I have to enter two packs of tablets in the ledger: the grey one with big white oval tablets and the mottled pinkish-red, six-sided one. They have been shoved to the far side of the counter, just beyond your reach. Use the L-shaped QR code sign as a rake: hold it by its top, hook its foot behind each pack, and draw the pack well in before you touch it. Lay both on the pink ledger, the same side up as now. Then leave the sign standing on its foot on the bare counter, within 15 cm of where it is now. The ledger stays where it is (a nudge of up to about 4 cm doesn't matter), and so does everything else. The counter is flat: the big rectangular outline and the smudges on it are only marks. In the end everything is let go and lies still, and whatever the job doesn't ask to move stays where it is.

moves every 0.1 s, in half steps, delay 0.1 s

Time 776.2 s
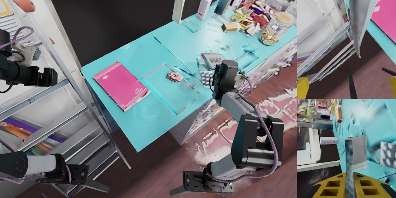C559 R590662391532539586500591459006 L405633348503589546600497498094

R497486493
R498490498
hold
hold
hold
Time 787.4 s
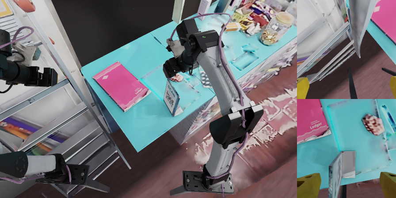C559 R533647375483593533589500546070 L405633348503589546600497498094

R517534538490478500507
R515544540490474500507
R515546550491474502500
R518566553493474503507
R518580544491474502507
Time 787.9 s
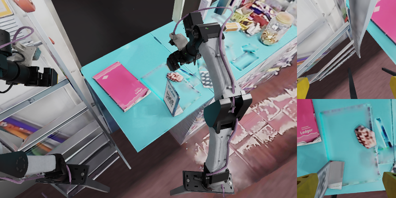C559 R537651387480593531583499556079 L405633348503589546600497498094

R512584541493472503500
R502566533497478504500
R503574535497478504507
R505580538497476505507
R507590548499474506500
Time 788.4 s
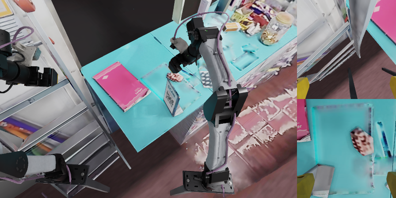C559 R540662394476593528576500566088 L405633348503589546600497498094

R507580536495480505500
R507580534495482503500
R504576533497484505500
R505574538499484506500
R504558529499488506500
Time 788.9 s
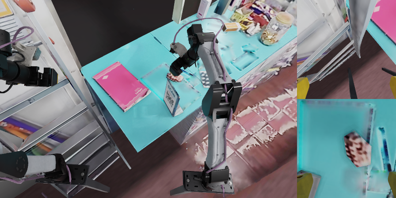C559 R542676401473593524569501573090 L405633348503589546600497498094

R505548525499490504500
R502540521499492504500
R500538520499494506500
R503542517497496505500
R504542513495498505500
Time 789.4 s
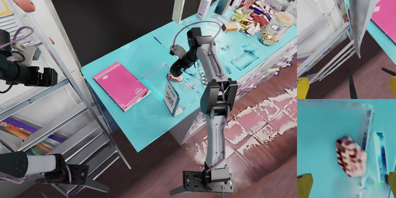C559 R543683406471593525566500575090 L405633348503589546600497498094

R504536509497498505500
R502532509497498505500
R502532509497498505500
R503540505493498505500
R502542502491498504500
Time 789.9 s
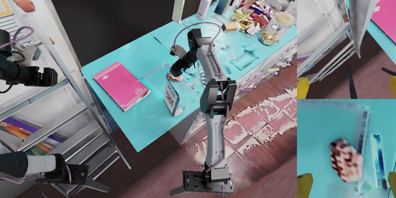C559 R544686409471592526566499575090 L405633348503589546600497498094

R502536500493498505500
R500526498493498503500
R501518496495498503500
R501518496495498503500
R501518496493498503500
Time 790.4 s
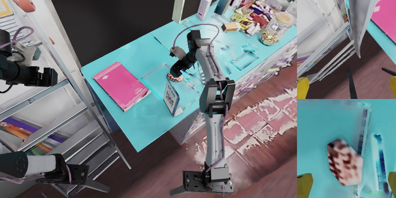C559 R544688410471592525566500575090 L405633348503589546600497498094

R501520494493498505500
R501520494493498505500
R502522490491498504500
R502522490491498504500
R502522490491498504500
R502522490491498504500
R502522490491498504500
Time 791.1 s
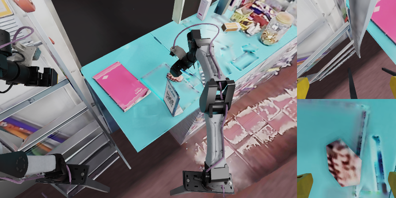C559 R544688410471592526565499576090 L405633348503589546600497498094

R502522492491498502500
R500516492494498501500
R497506493
R497500495
R497500495
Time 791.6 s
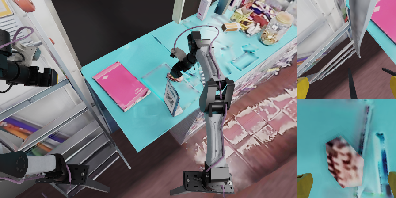C559 R544691410470592523565502576090 L405633348503589546600497498094

R497500495
R497500495
R497500495
R497500495
R497500495
R497500495
R497500495
R497500495
R497506495
R497512495
R495516493498502500500
R495514497
R495506503
R495496507506502499500
R494492509506504499500
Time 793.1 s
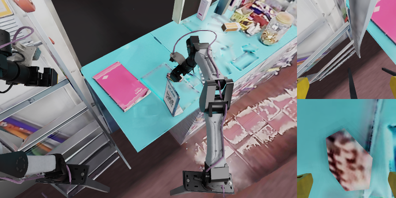C559 R544697407470593519565506576090 L405633348503589546600497498094

R493494507507504497500
R495498503505504497500
R496500501505506497500
R495494505505506497500
R495492507507506497500
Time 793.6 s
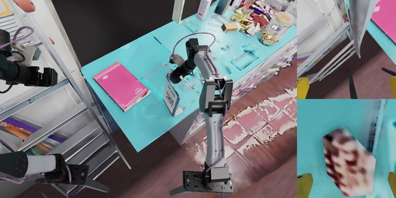C559 R545701407470594518565507575090 L405633348503589546600497498094

R494488509509504498500
R496494507507504497500
R496492507507504495500
R496490509509504496500
R496496507507504497500
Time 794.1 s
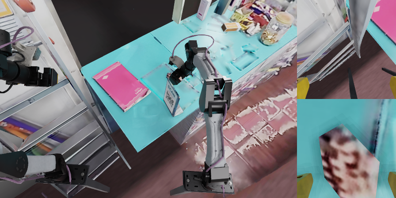C559 R544704407470594518566506575090 L405633348503589546600497498094

R495494505507504497500
R496494507507504497500
R497498505505504497500
R500500500500500500500
R500500500
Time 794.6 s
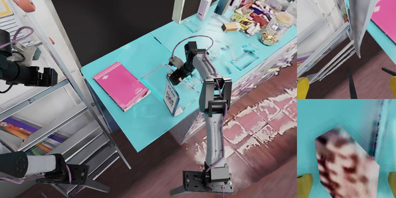C559 R544705408471594520566505575090 L405633348503589546600497498094

hold
R496500499
R496500499
R496500499
R496504501500500500460
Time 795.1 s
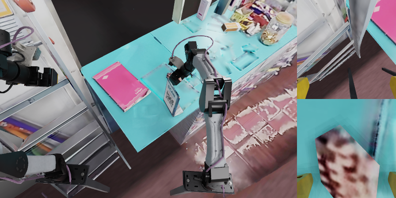C559 R544705408471594519566505575090 L405633348503589546600497498094

R496510499500500500460
R496508501500500500460
R496508499500500500460
R496498499500500500460
R496486497500500500460
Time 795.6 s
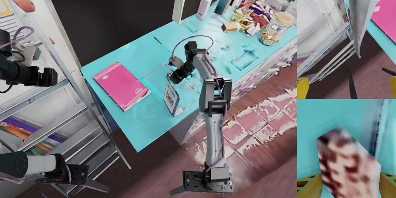C559 R544705408471594519566505575063 L405633348503589546600497498094

R493456495
R491426492
R473396495506500501490
R454382493508502502490
R423380487510504502490
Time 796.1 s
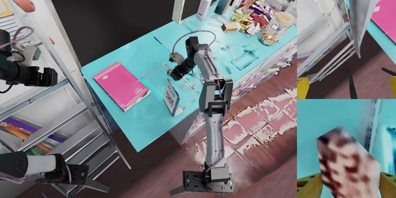C559 R543697408470593521566504575063 L405633348503589546600497498094

R399374484511506504490
R398398480509508504490
R409418476507510504490
R425442475504512501490
R454452483504514501490
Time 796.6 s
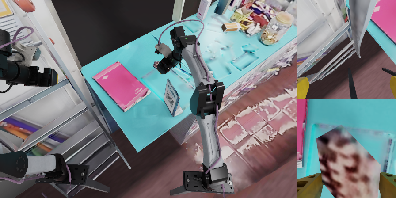C559 R522681406467591525563502577063 L405633348503589546600497498094

R456452485506514501490
R449462480506514501490
R434462471506514499490
R442460476508510500490
R440460476512510502490
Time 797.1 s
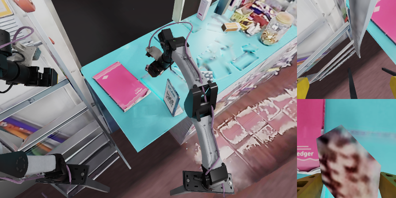C559 R511682400469593522566505575063 L405633348503589546600497498094

R446470475510512502490
R447478469508514502490
R458468487512512502490
R456482483512510502490
R459494482510510502490
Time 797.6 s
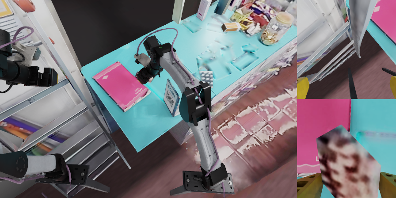C559 R500686392471594519567506574063 L405633348503589546600497498094

R460506474508512500490
R466494487510510502490
R466488495514510503490
R470480506515510505490
R475486505514508503490
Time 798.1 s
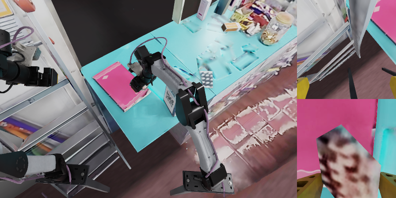C559 R494694385473595515568507573063 L405633348503589546600497498094

R478484506514508503490
R480486506512508502490
R483488505512506502490
R486484507512506502490
R488488508510506502490
